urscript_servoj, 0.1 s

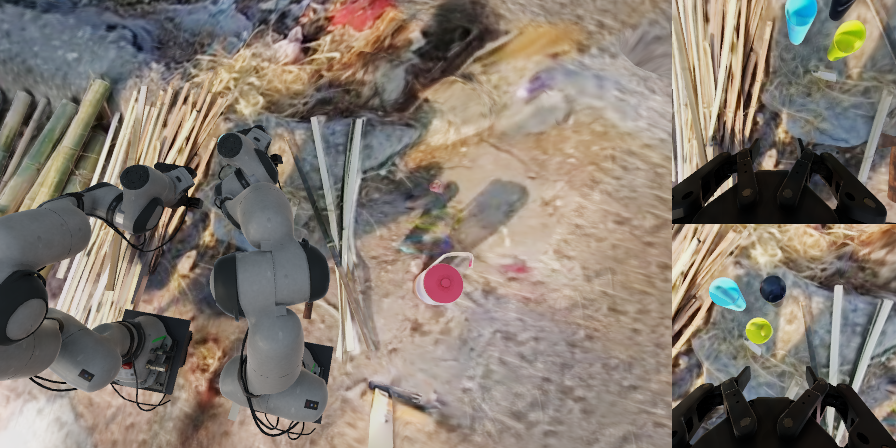R joints -5 33 25 -111 -37 149 23, 638 -28 293, 25 -1 -97, 37 -92 10, 89. L joints -23 6 15 -149 5 160 -14, 460 202 286, 10 5 -99, 2 -100 -5, 64. Camera 201 -361 1450, 23 4 -97, 17 -98 0
servoj([-0.0870, 0.5748, 0.4451, -1.9315, -0.6417, 2.6090, 0.4037]) # right
rq_move(0) # right
servoj([-0.3982, 0.1077, 0.2696, -2.5997, 0.0948, 2.7852, -0.2432]) # left
rq_move(71) # left

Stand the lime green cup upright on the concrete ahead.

servoj([-0.1052, 0.5426, 0.4591, -1.9485, -0.6298, 2.6173, 0.4025]) # right
rq_move(1) # right
rq_move(72) # left
